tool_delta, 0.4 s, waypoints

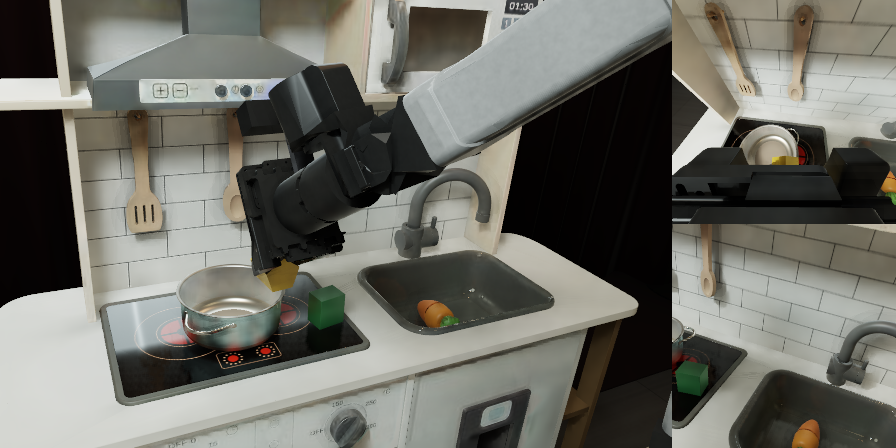R -49 290 555, -46 57 68, 83 1 55, 36. Camera 387, 3 39 92, 100 -6 0

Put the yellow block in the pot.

R515477517506503497464
